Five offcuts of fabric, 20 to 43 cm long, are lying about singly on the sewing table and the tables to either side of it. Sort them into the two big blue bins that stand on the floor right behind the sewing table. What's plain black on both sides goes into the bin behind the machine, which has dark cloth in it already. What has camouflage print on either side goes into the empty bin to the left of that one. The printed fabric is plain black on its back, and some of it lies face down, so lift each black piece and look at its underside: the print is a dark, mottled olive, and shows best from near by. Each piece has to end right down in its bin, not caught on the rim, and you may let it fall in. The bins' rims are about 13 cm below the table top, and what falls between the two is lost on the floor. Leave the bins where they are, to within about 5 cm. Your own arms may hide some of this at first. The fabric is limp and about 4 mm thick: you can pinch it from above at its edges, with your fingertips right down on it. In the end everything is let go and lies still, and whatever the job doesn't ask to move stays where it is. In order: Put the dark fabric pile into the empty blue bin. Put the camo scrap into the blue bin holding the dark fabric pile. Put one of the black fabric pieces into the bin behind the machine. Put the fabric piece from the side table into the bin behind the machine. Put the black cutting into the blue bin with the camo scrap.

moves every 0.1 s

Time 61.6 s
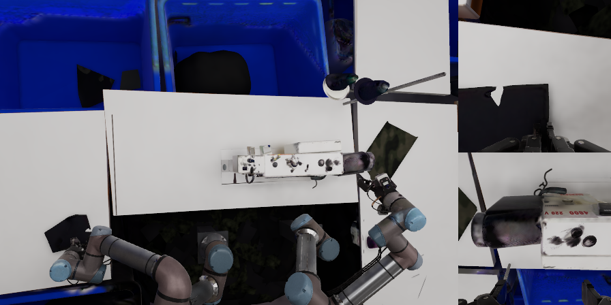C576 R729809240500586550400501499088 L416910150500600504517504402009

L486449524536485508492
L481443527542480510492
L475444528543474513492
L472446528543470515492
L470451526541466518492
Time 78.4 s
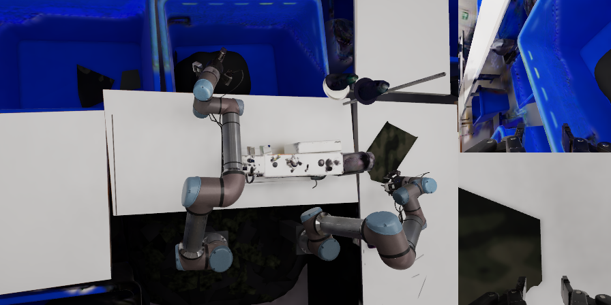C576 R820895226500600500471500404045 L576859381537558573475582448045

L499497499
L499498499
L499498499
L499498499
hold
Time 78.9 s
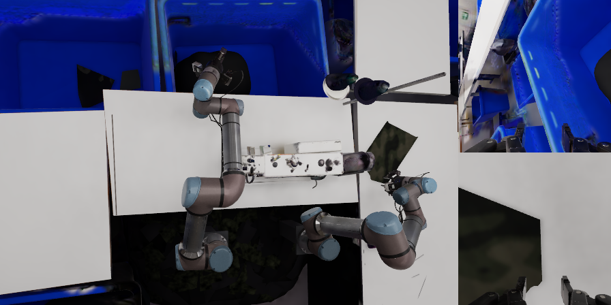C576 R820895226500600500471500404045 L576859381537558573475582448045

hold
hold
hold
hold
hold
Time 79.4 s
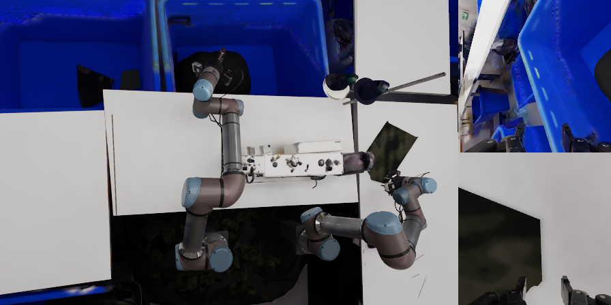C576 R820895226500600500471500404045 L576858380536558573475582448045

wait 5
R504507500
R508514499500498500500
R513530499
R518543498500496500500
R515545498500497500500
R512543498
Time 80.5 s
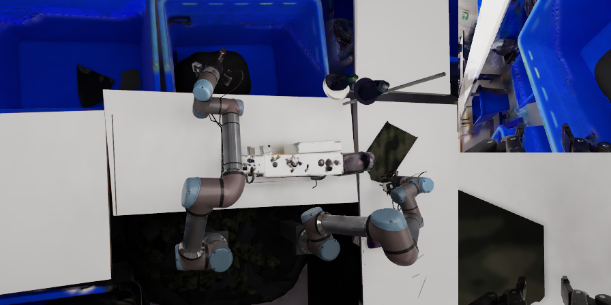C576 R824903226500600500473500404045 L576858380536558573475582448045

R507534498
R504527499
R502518499500499500495
R501511500500499500495
R501506500500500500483
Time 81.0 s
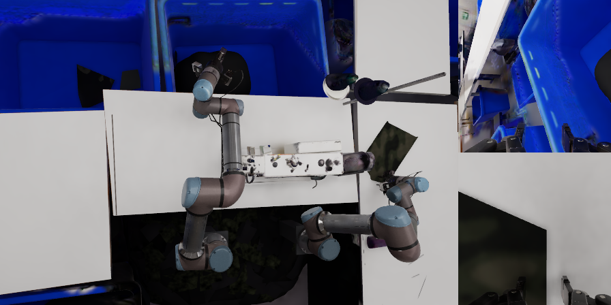C576 R825911226500600500474500403045 L576858380536558573475582448045

R501503500500500500484
R500502500500500500476
R500501500500500500477
R500501500500500500471
R500501500500500500472
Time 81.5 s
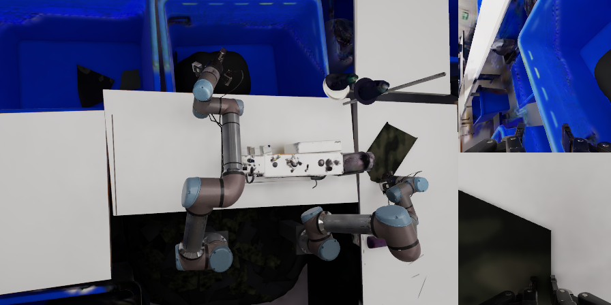C576 R825912226500600500475500403016 L576859380537558573475582448045

R500500500500500500483
R500500500500500500484
R500500500500500500492
R500500500500500500492
R500500500500500500492
R501491501
R501483502501500500492
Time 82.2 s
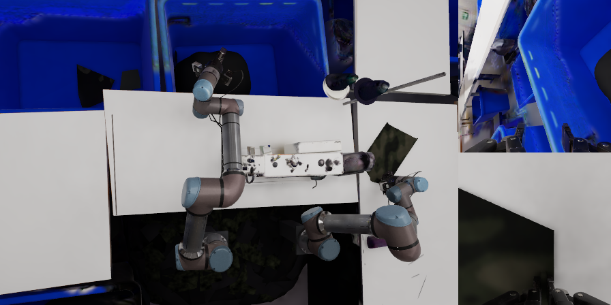C576 R825912226500600500475500403009 L576859380536558573475582448045

R503459509503500499492
R506436516504500499492
R508416525505500498492
R510402533505500498492
R511393539505500498492
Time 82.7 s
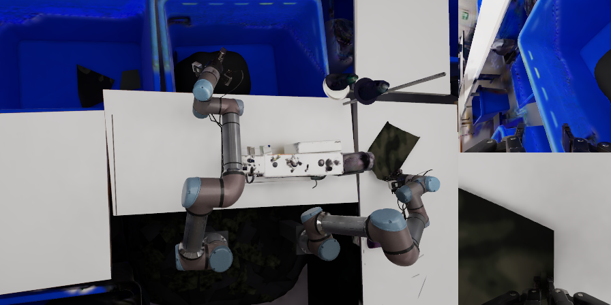C576 R827893231501600503474503403009 L576859380536558573475582448045

R512389542505500498492
R512386543505500498492
R512385543505500498492
R511383541505500498492
R510382539505500499492
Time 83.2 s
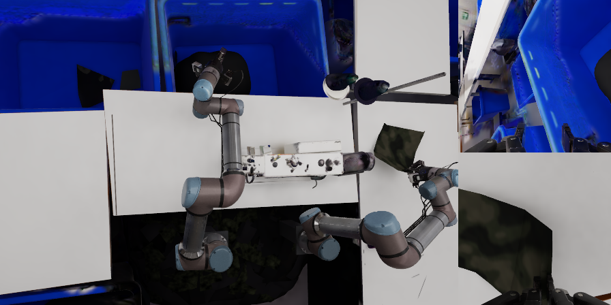C576 R830863242502600508474508404009 L576859380536558573475582448045

R506380532505500498492 L498498493502502502506
R503379526505500498492 L496496485503504504506
R496379520507501498492 L489489463507509510513
R490379516510502497492 L483481444511514514513
R481380513514504496492 L478476423514518519514
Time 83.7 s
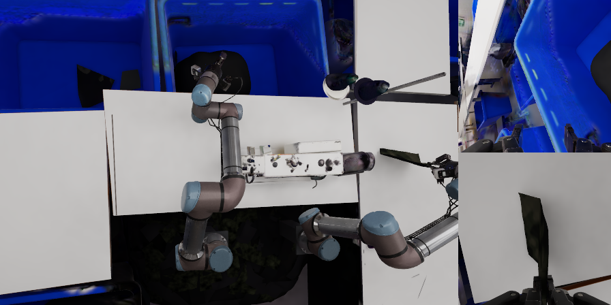C576 R831824252504599515474516405009 L574857373537557573466582454054

R473379512517506494492 L474473408517521523513
R464382510521508492492 L473471398520523525514
R457384510523509491492 L472471392522523526513
R448388509523509490492 L473472389524522526514
R442391509523509490492 L474472387525520526513
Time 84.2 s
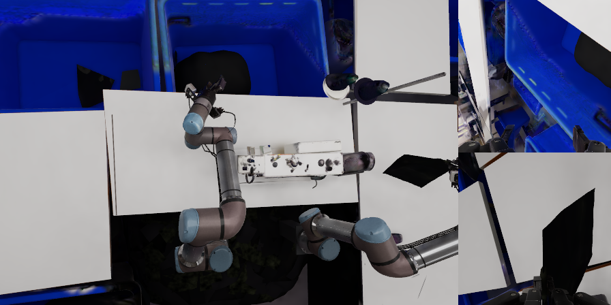C576 R821790254513593535468537413009 L568849343540553575437575481070

R435395510522508490492 L475474386527518527514
R429398510521508490492 L477475385528516527513
R421403511520507491492 L479477385529513527512
R416408511519506491492 L480479384530511527510
R410415511517505492492 L482480384532508527505
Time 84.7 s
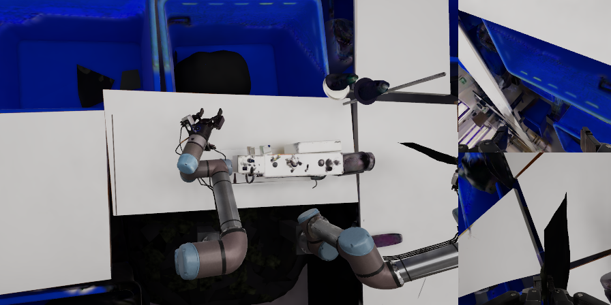C576 R799760257524582552466558426009 L562842309539542582417555511086

R406420511516504492492 L483482383533505528500
R400427512514503493492 L484483384533502529500
R397433511513502493492 L485484385533500530500
R393441511511501494492 L487485395530498528500
R390446511510500494492 L489487405527497525500
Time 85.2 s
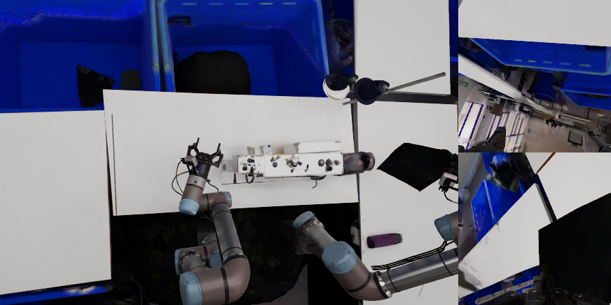C576 R770739260531572563468570436009 L559837275530525592405520526088

R387453512509499495492 L492490426521497520500
R385459512508498496492 L494492444516497515500
R383465512507496496492 L496495464510498510500
R381470512506495497492 L498497479506498506500
R380477512506494497492 L499498489503499503500
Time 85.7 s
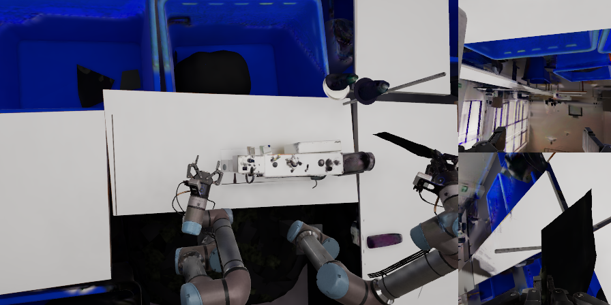C576 R735727263532565569473576441009 L558835259525515596403501525088

R380482513505493498492 L500498494
R379488514504492499492 L500499497
R379493514503491499492 L500499498
R378498515502489499492
R378503515501488500492
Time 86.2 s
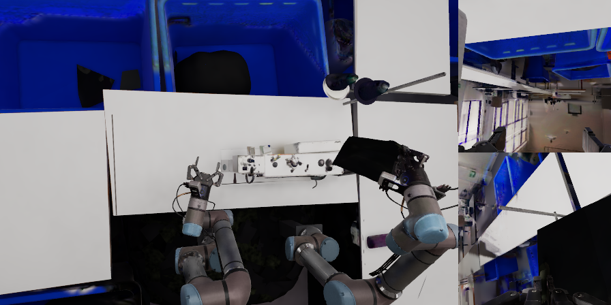C576 R699725266527562573479578441009 L558835258524514596403500524088

R378509516500486500492
R379514517500485500492
R380520517499484500492
R381525518498482501492
R382531519497480501492
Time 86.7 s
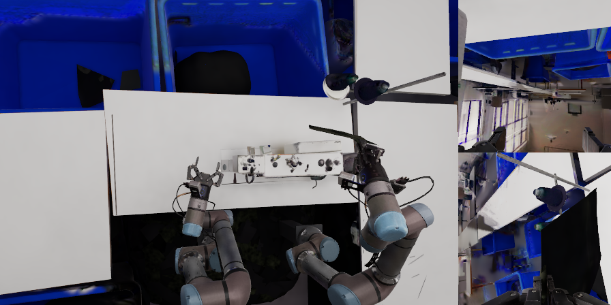C576 R662729270514563576489578438009 L558835258524514596403500524088

R384536520496478501492
R386542521494476501492
R388547522493474500492
R392554523492472500492
R395559523491470499492
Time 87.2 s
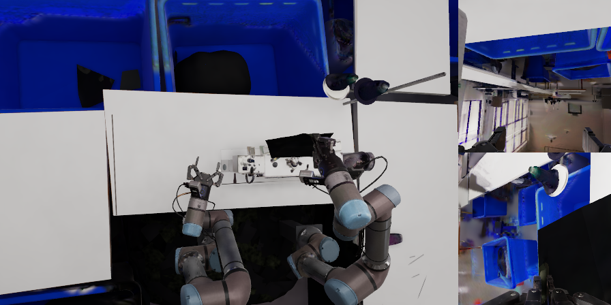C576 R628743276495568573505573432009 L558834258524514596403500524088

R400567524490467499492
R404573525488465498492
R411580526487463496492
R416585527486461495492
R424590528486459493492
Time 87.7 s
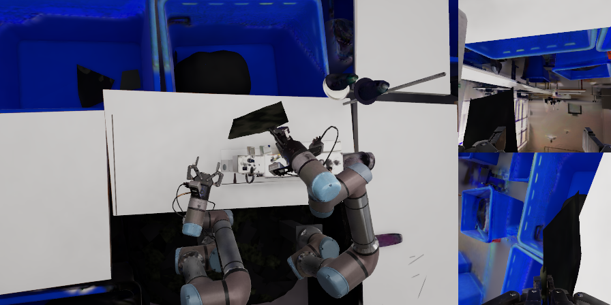C576 R600765282474577558533564430009 L558835258524514596403500524088

R430593528485458492492
R438598529485457490492
R443602529485457489492
R449602528486457487492
R454602527487458486492
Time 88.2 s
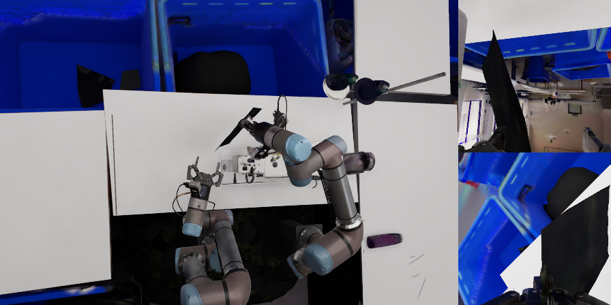C576 R580795290464588531568548445009 L558835258524514596403500524088

R461594525489462486492
R467587522491466486492
R473573518493472488492
R477561514495476490492
R483546510496482492492
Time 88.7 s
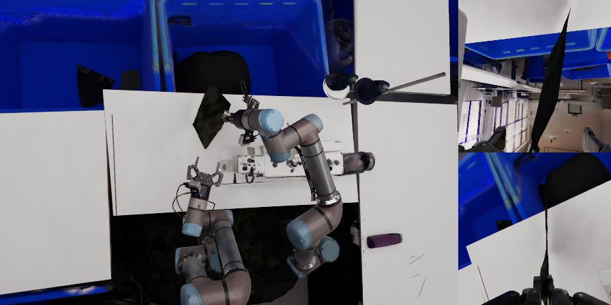C576 R571818297469594512588534466009 L558835258524514596403500524088

R487535508497486494492
R491523505498491496492
R494514503499495498492
R497507501500497499492
R498503500
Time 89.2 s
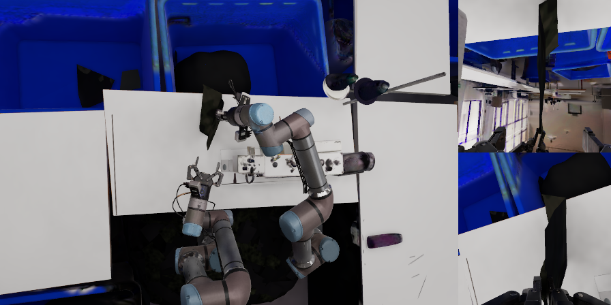C576 R568827298472596507593529476009 L558835258524514596403500524088

hold
hold
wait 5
L502501508
L505502516
L511505538
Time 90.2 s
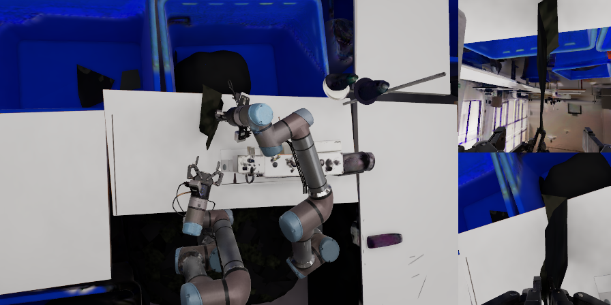C576 R568827298472596507593528477009 L558835259524514596403500524088

L516508557
L519510568
L521511572
L518509562500500500482
L514508549500500500482
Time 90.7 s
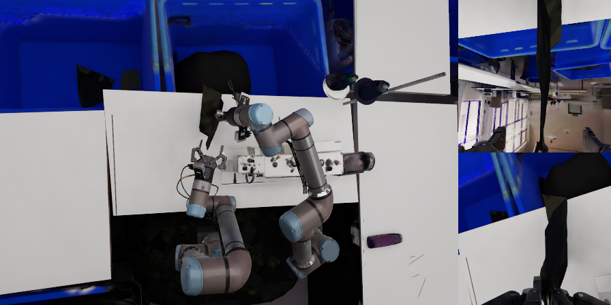C576 R568827298472596507593528477009 L563837278524514596403500524088

L510505533500500500460
L506503520500500500460
L503502511500500500460
L502501505500500500460
L501500503500500500460
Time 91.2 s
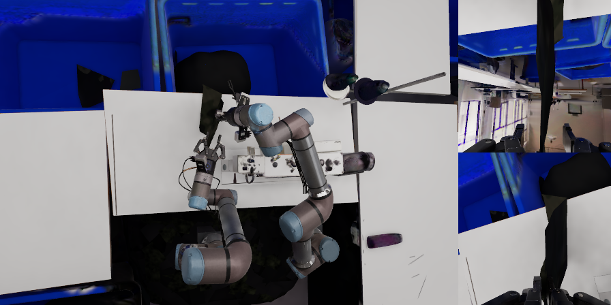C576 R568827298472596507593528477009 L564838284524514596403500524043

L501500501500500500460
L500500500500500500463
L500500500500500500470
L500500499500500500480
L500500499500500500490
